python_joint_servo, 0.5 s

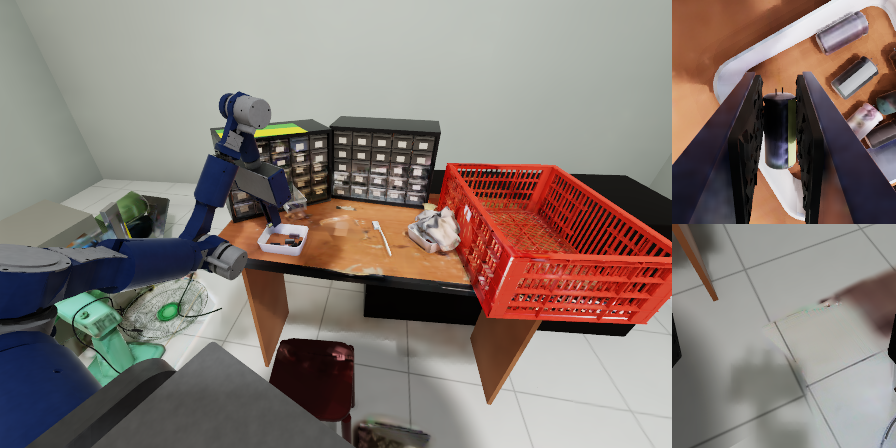R joints -103 79 102 -102 23 44 -12, 567 -391 -266, 74 0 -68, -1 -100 -1, 86. L joints -142 -71 94 -93 -23 132 -1, 554 525 68, 20 -1 -98, -9 -100 -1, 12. Torso joints 323. Base. Head 33 34. Camera 101 28 487, 70 46 -55, 55 -84 0
right.servo_j([-1.798, 1.379, 1.779, -1.780, 0.399, 0.776, -0.211])
right.gripper.move(0.086)
left.servo_j([-2.485, -1.240, 1.634, -1.616, -0.406, 2.301, -0.018])
left.gripper.move(0.012)
torso.move(0.323)
base.move(0.000, 0.000, 0.000)
head.move(0.571, 0.592)

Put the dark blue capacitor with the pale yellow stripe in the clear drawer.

left.servo_j([-2.573, -1.303, 1.681, -1.607, -0.227, 2.321, -0.298])
left.gripper.move(0.006)
